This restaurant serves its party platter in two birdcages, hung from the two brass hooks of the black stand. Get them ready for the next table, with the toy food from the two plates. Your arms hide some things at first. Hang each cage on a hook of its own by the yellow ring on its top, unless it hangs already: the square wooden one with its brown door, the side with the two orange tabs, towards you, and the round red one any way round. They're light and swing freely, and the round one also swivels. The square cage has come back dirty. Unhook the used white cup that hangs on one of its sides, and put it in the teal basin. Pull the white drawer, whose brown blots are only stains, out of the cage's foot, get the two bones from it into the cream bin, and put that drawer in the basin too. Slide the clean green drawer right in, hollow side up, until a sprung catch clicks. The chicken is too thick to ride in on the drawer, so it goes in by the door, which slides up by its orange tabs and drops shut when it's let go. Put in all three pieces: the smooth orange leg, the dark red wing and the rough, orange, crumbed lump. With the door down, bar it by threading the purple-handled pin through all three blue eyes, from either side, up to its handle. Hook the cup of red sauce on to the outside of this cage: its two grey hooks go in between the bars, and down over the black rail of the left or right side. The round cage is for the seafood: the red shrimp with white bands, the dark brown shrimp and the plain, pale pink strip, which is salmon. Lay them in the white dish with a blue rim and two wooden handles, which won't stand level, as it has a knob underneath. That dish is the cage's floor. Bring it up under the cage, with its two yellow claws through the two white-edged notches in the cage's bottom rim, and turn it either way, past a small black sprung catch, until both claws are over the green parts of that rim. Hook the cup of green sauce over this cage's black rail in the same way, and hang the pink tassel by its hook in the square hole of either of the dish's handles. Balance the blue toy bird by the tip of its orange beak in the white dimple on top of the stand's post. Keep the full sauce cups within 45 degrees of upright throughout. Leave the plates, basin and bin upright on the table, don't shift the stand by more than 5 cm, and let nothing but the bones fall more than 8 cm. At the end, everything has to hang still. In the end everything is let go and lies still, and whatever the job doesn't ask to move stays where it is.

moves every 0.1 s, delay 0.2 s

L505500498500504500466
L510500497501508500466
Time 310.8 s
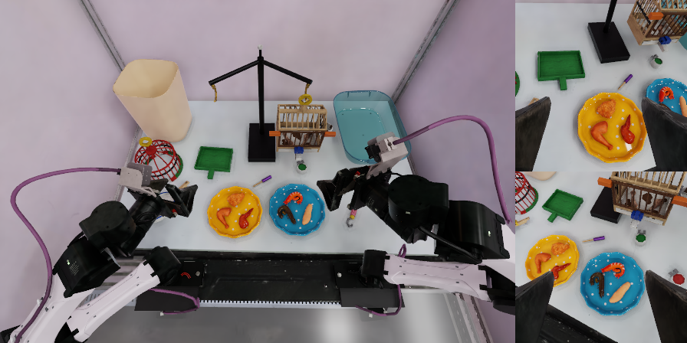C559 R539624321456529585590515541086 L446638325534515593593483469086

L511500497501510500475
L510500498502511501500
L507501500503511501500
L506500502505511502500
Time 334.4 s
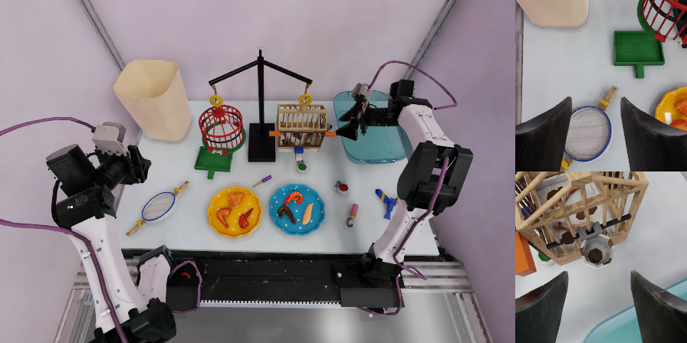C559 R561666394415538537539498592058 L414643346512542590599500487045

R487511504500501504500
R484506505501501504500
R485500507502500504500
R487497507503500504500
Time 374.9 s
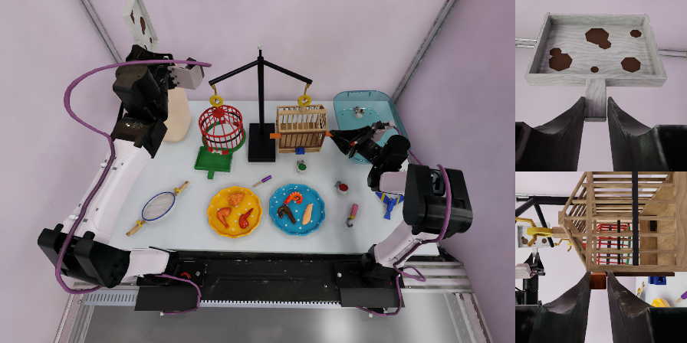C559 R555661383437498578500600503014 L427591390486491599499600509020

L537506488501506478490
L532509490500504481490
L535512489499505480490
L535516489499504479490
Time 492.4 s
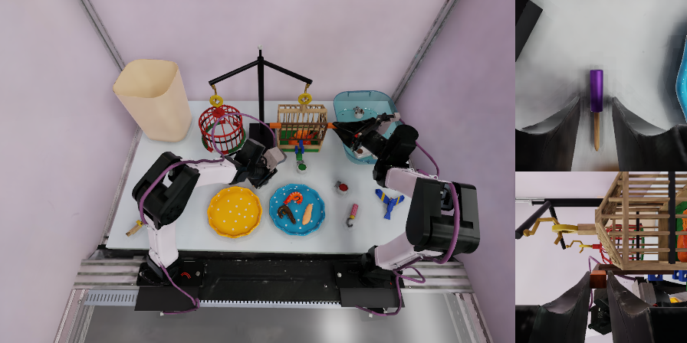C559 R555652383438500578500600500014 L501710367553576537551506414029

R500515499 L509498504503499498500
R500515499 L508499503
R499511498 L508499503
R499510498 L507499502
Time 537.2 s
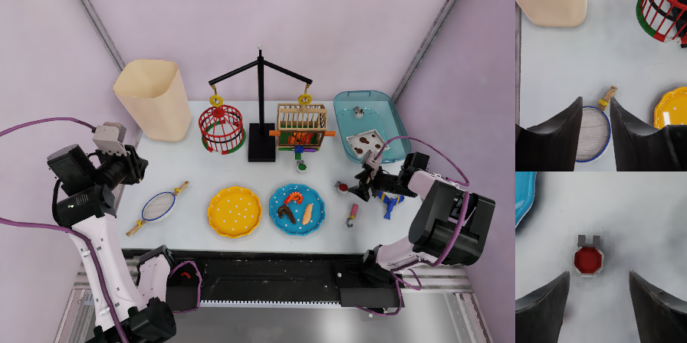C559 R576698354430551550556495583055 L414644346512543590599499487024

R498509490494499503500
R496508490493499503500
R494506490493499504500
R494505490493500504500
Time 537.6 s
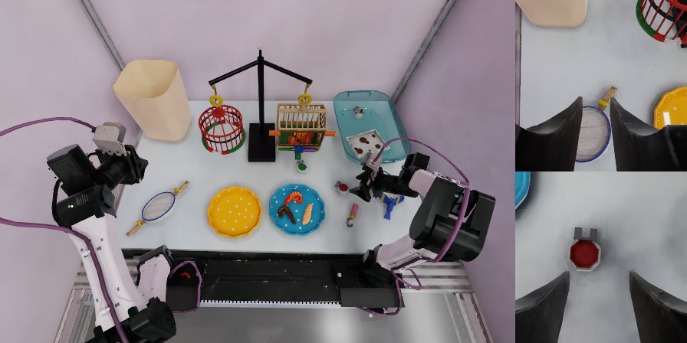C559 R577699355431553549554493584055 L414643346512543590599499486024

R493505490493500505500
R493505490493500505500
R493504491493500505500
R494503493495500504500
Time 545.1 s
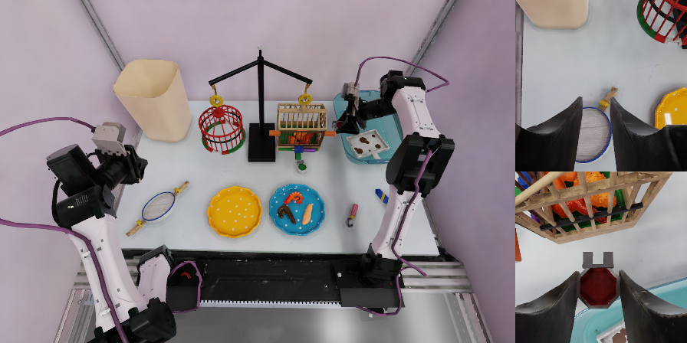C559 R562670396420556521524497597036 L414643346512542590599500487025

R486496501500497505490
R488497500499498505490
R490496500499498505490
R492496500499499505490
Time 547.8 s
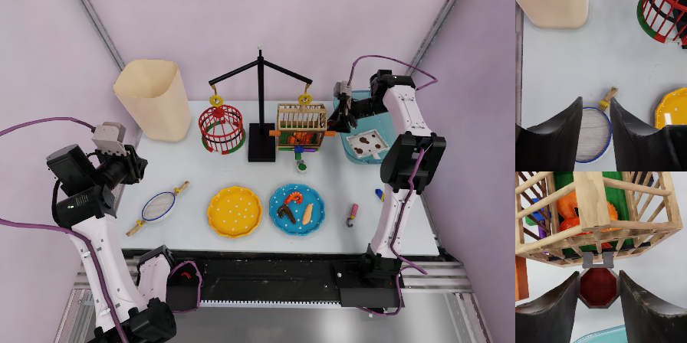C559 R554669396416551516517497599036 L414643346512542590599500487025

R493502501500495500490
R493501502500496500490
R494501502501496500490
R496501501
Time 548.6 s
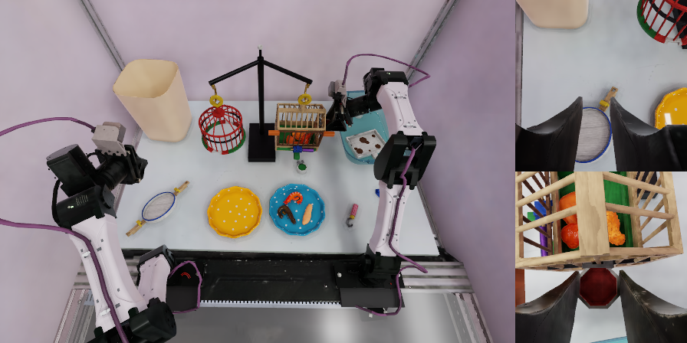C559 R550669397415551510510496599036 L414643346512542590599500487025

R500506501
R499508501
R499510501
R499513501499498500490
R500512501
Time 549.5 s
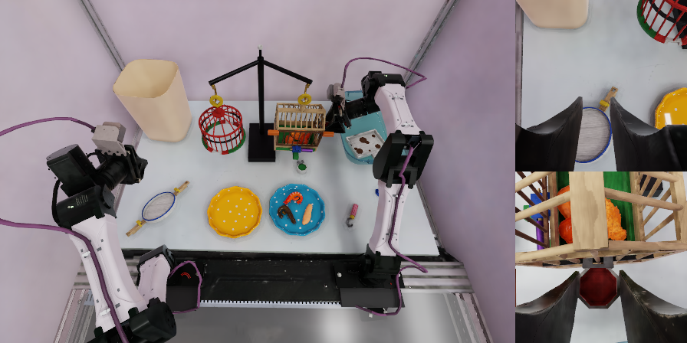C559 R550672397414551509508497600036 L414643346512542590599500487025

R500503500
R500503500
R500502500
R500502499
R500502499
R500503499
R500503499
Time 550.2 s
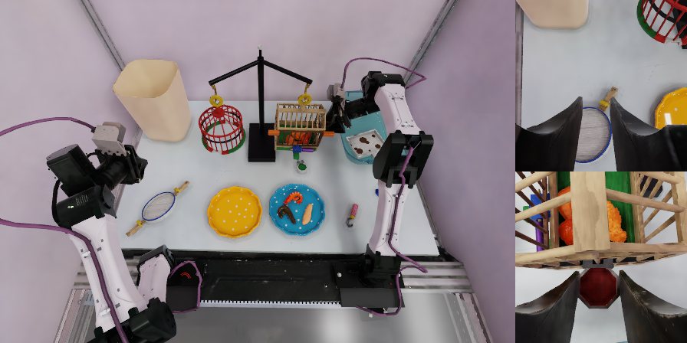C559 R550672397414551509508496600036 L414643346512542590599500487025

R500502500
hold
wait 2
R500500501501500500514 L502506496497503501519
R500500501501500500514 L505512492494507502519
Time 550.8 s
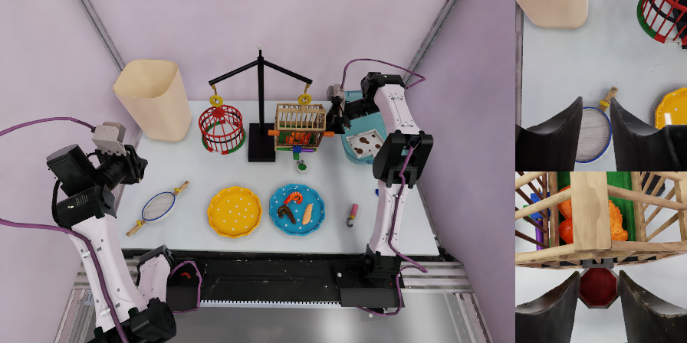C559 R550673397414551508508497600036 L414643346512542590599500487025

R500500500501500500513 L503519487490510502514
L502524483486513502500
R504495499500502500500 L496527481483514502500
R507488500501503500500 L495530479481516502500
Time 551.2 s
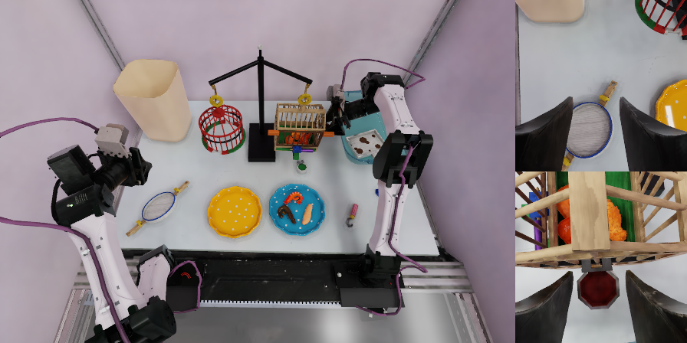C559 R550673397414551508508497600048 L414646344514547587599501483043

R512482500501506499500 L494533478479517501500
R516477499501508499500 L494534476478518501500
R523469498501511499500 L494535476478518500500
R533462499502514498500 L494534475479519499500
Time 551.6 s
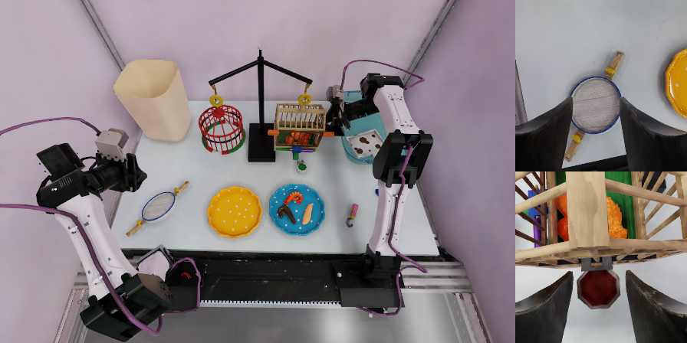C559 R550674397414551508508498600048 L408654341520562575597499474043

R542458498503518496500 L493535474479518499500
R546459494503521495500 L491535474478517500500
R536469494502517495500 L495525477483514500500
R535470490502518494500 L494524478483513500500
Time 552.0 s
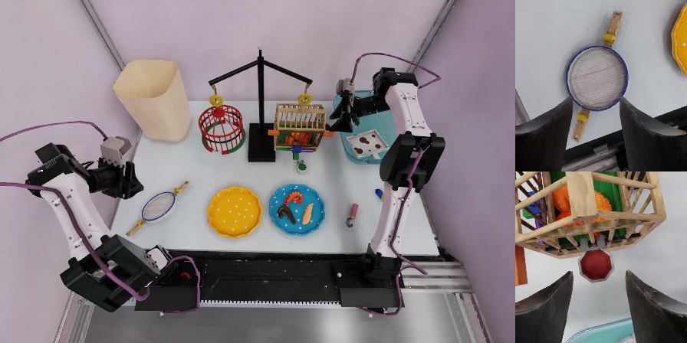C559 R557666397416551518519497598048 L403664337530576558592492462043

R536472488502519493500 L492523477483512500500
R534479486500519493500 L493522479484511499500
R537475482502522493500 L492525477482512499500
R536472479503523493500 L491526476481512499500
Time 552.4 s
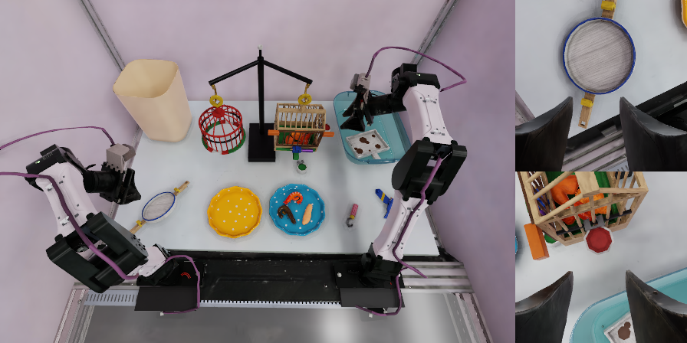C559 R565659392420552530533497594048 L400672333535584542587488453043

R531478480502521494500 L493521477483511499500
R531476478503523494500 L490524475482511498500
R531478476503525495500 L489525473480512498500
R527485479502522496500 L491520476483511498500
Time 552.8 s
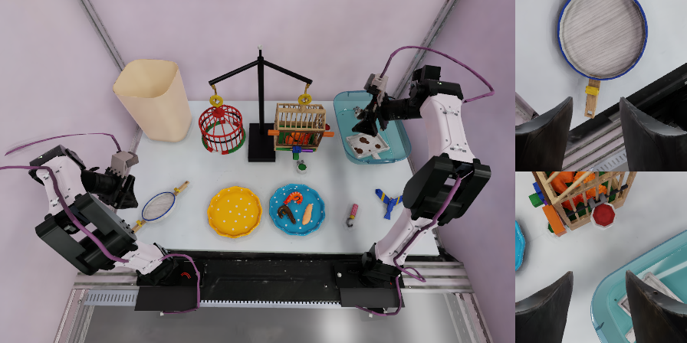C559 R572652385427554543548495587048 L395680330537589527583481448043

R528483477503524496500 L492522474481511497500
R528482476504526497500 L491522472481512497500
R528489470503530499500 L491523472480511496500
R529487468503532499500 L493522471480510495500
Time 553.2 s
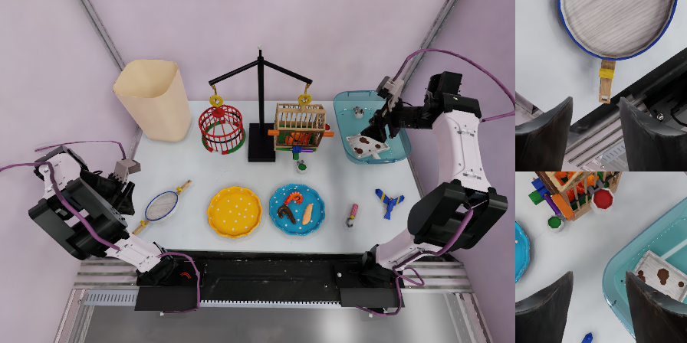C559 R576648375436554555563494578048 L390688327537592511579475444043

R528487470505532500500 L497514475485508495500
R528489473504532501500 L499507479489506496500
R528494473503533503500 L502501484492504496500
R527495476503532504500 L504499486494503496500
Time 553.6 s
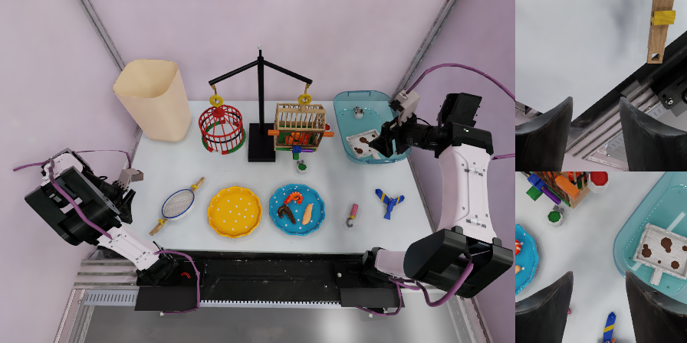C559 R580646362450552570579494561048 L387695322539592495574465443043

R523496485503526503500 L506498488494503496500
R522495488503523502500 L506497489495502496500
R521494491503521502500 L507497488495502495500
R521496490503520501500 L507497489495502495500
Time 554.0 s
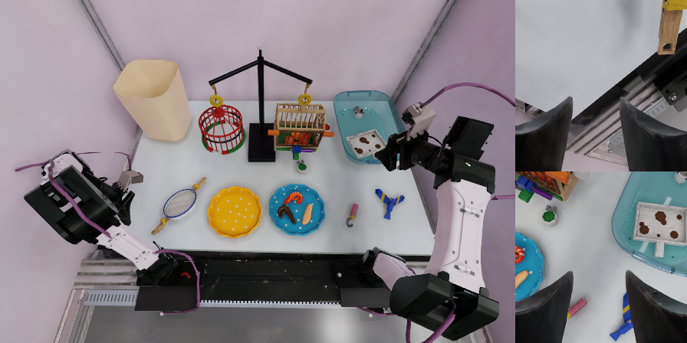C559 R582645353464548580591498542048 L386696321538592492574465442043

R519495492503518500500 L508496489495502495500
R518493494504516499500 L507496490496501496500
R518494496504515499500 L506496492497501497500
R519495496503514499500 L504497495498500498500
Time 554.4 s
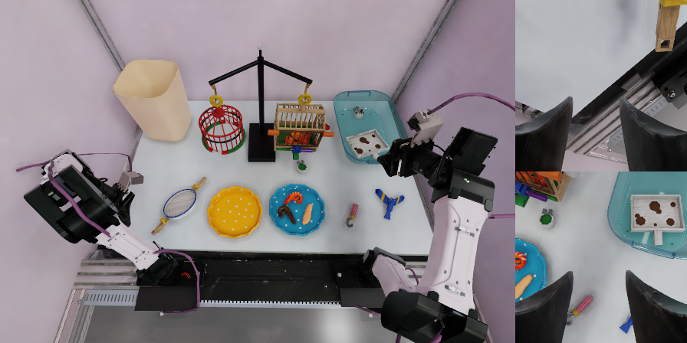C559 R584645348472546584595501531048 L386696320539591490572462442043

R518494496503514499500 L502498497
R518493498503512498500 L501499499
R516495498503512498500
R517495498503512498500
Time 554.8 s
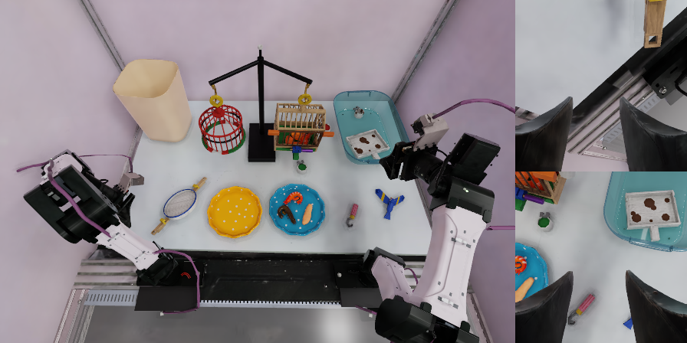C559 R584644346477544587597502525048 L388695318542590487571459442043

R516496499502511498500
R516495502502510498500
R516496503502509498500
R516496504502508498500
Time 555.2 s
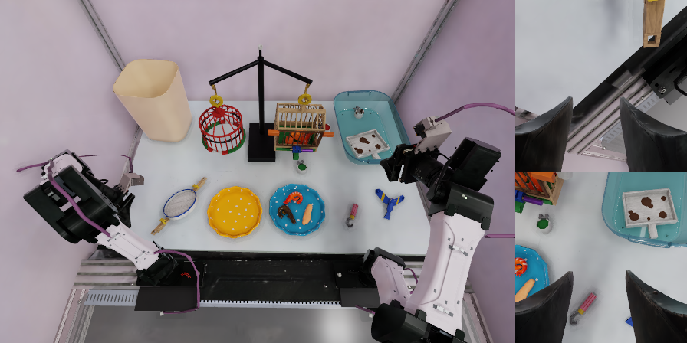C559 R584643344479543588598502522048 L388695318542590487571459443043

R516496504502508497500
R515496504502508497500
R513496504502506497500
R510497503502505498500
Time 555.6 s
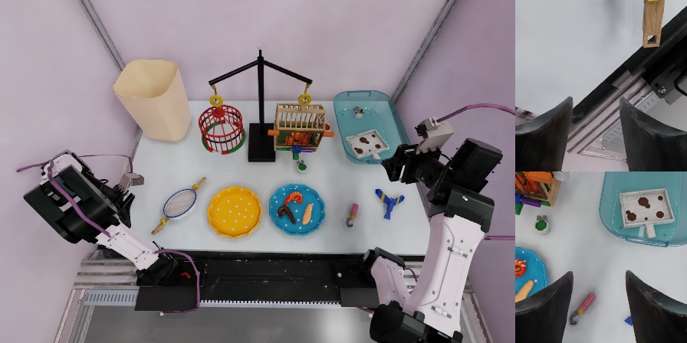C559 R586643344482543589598501520048 L388695318542590487571459443043

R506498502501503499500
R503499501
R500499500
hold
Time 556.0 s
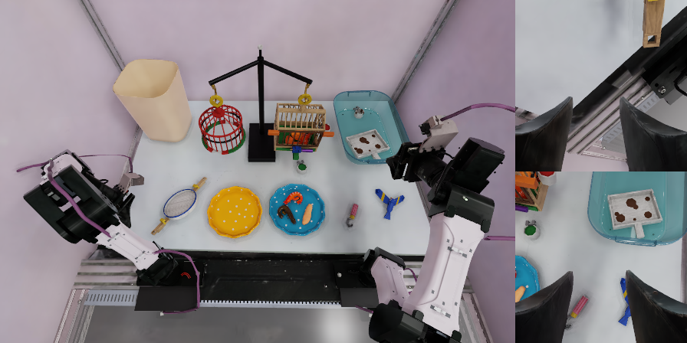C559 R589642345487542590599499514048 L388695318542590487571459443043

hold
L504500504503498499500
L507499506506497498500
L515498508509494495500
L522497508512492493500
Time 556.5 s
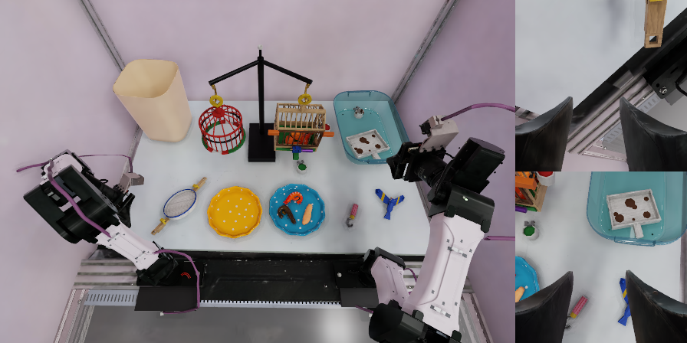C559 R589642345488542590599499514048 L387696318542590488571460442043

L530496506515490490500
L534496506517488489500
L536497505518487487500
L535497506518487487500
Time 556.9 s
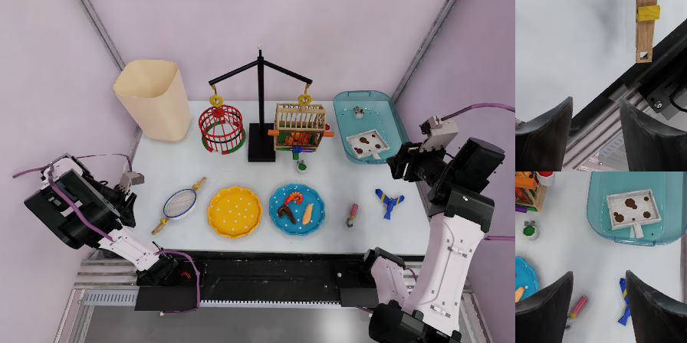C559 R589642345488542590599499514048 L392695319546589499573461443043

L526498508514490489500
L523498507513491490500
L520499507512492491500
L521500504511492491500
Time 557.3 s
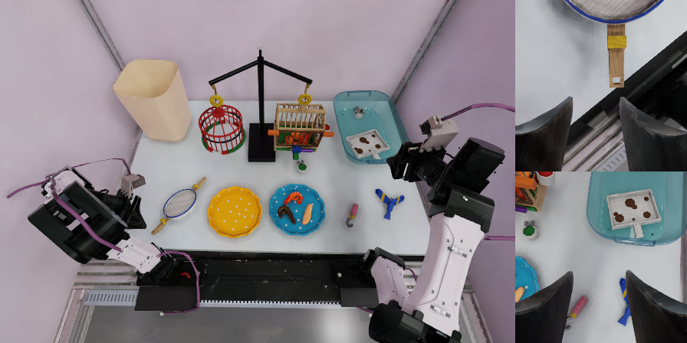C559 R589642345488542590599499514048 L400695318553583515575461447043

L516499504510494494500
L514499505509496495500
L513499504508496495500
L514500503508496494500
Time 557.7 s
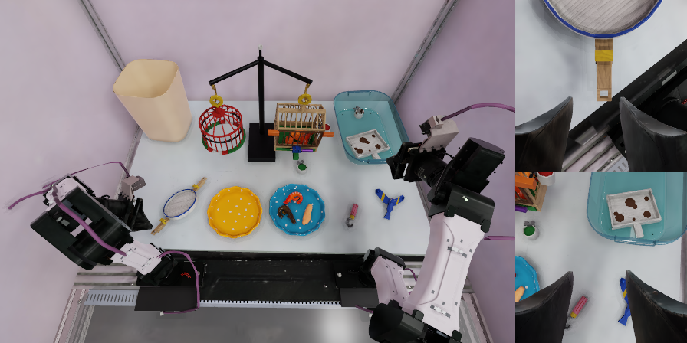C559 R589642345487542590599499514048 L405695318557579524577460450043

L512500502507496494500
L511500502507497495500
L511499503506497496500
L510499503506498497500
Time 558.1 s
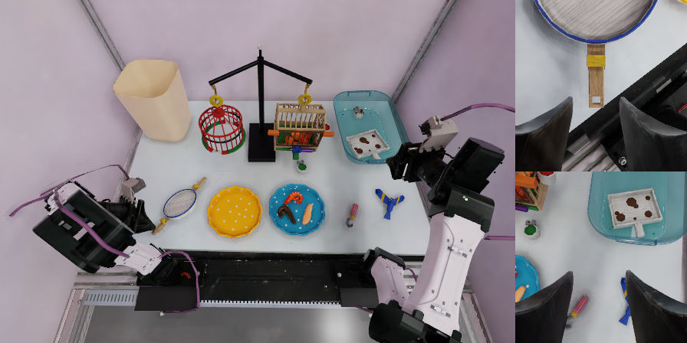C559 R588643345487542590599500515048 L407695317558576529577459452043

L508498504505499497500
L506499504505499497500
L505499504504499497500
L505499504504499497500
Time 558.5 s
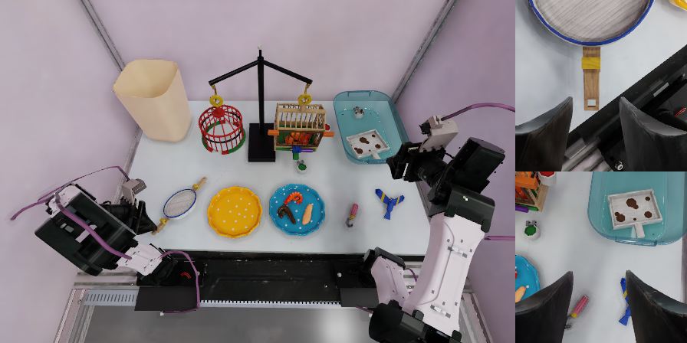C559 R588642345487542590599499515048 L408695317558575531578459452043

L505499504504500497500
L505500503503500498500
L503500503
L502500501
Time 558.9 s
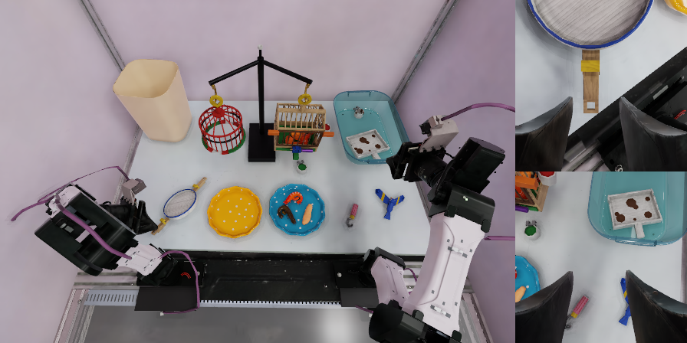C559 R588642345487542590599499515048 L409695318559574533577459452043

hold
hold
hold
hold
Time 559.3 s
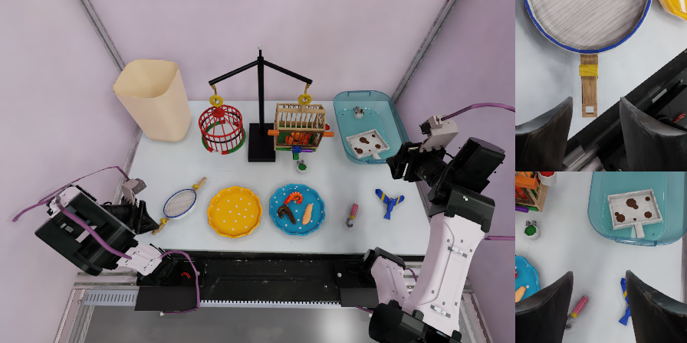C559 R588642345487542590599499515048 L410695318560572534577459451043

L501503500
L502506500499501501500
L504511500498501501500
L503514501497501501500
L503514501496501501500
L501513501496500501500
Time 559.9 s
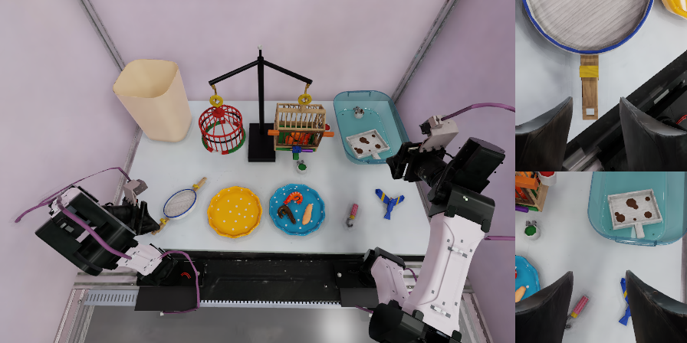C559 R588642345487542590599499515048 L410697318560572534577459451043

L501513500496499501500
L501514498495499500500
L502514498495499500500
L501513498495499500500
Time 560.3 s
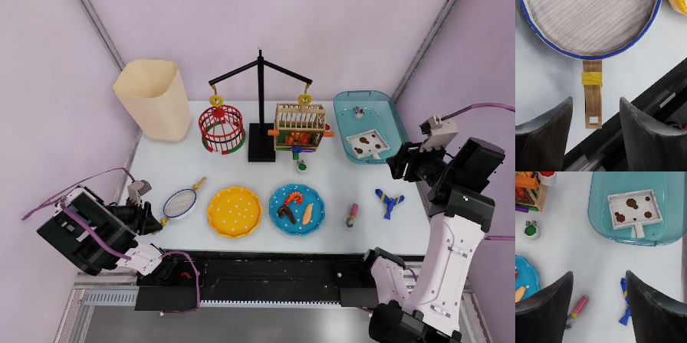C559 R588642345487542590599499515048 L411699319559573534577461450043

L501512498495499500500
L500509498495500500500
L500507497495500499500
L500506497495500499500
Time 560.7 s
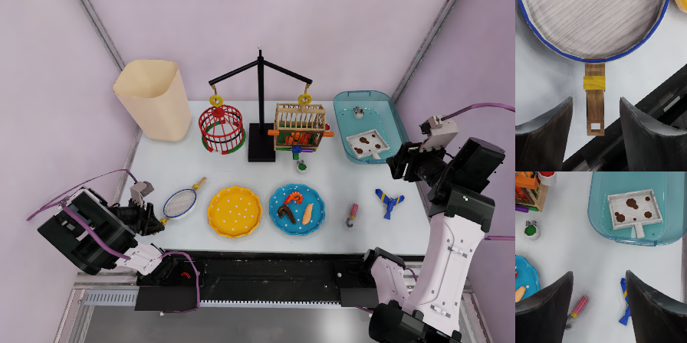C559 R588642345487542590599499515048 L411702319559574534578461450043

L500505496495500499500
L500505496496500499500
L500504496496500500500
L500503497497500500500
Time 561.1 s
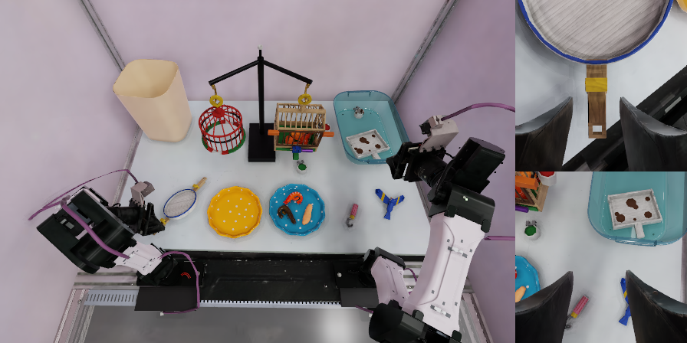C559 R588642345487542590599499515048 L412703319559574533577460450043

L500501498
hold
hold
hold
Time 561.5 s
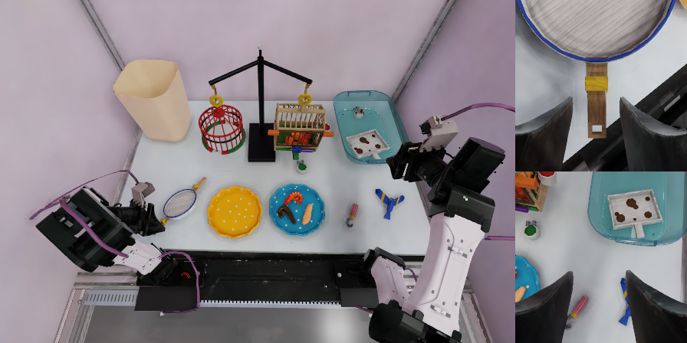C559 R588642345487542590599499515048 L412703319559574531577459452043

hold
R494500501501496500495 L500500500500500500460
R489500501502493500495 L500500500500500500460
R481501502503487500500 L500500500500500500469
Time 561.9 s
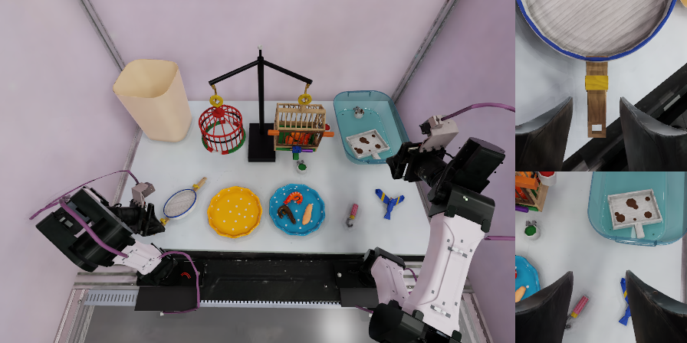C559 R588642345487542590599499515048 L411704318559575531577459452037

R475503502503483500500 L500500500500500500484
R468506502503479501500 L500500500500500500484
R462510502503476501500 L500500500500500500484
R459514503503473502500
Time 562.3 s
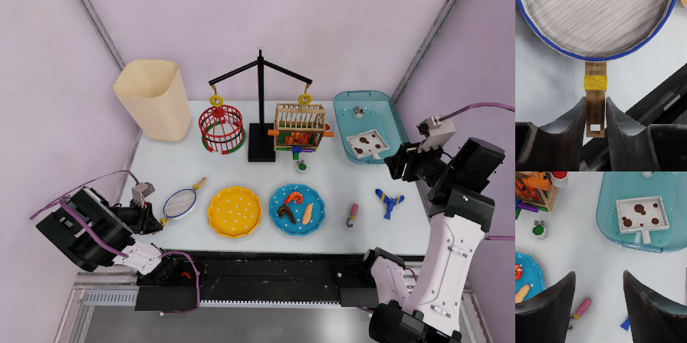C559 R585641345479539590597499523044 L411704318559575531577459452017

R458518503502472502500
R458518503502472503500 L503495498499500499490
R457517502503472503500 L505490496498500498490
R457516501504472503500 L506482497499500497490
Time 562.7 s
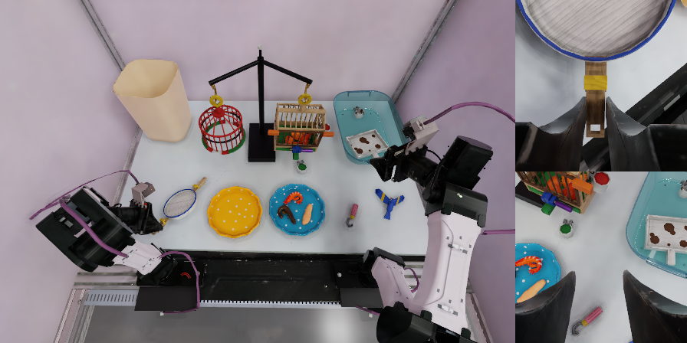C559 R575643346459536583589499545044 L411704318559575531577459452017

R457515500504472502500 L507474498
R457515499504471502500 L509467506502502499490
R457516499504471503500 L511462513505504502490
R458517497503472503500 L521462519507509502490
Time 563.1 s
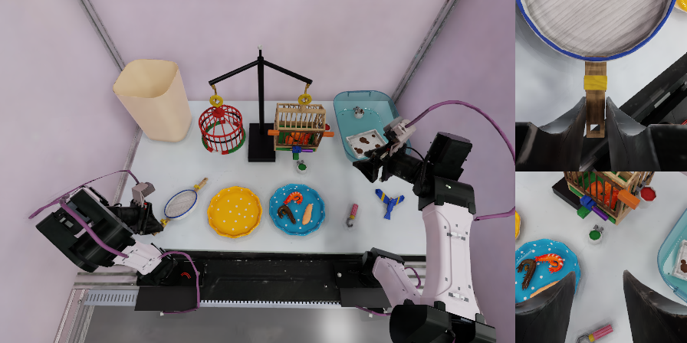C559 R563646347438533571575499566044 L413701317561574529576456452017

R459517496503472503500 L529463523509511501490
R469513495503479502500 L525471518507508499490
R471512494503480503500 L529474520508509497490
R471510493503480503500 L531474522509510497490
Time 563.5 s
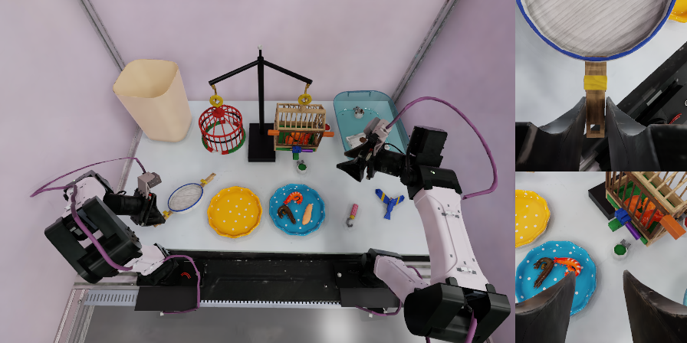C559 R552650349421531553556500583044 L418693322560576524571462441017

R472511493502481503500 L530475523510510498490
R471512493500481503500 L533472526512512498490
R471509493501481503500 L533471528513513499490
R473505494502483503500 L530473527513512499490
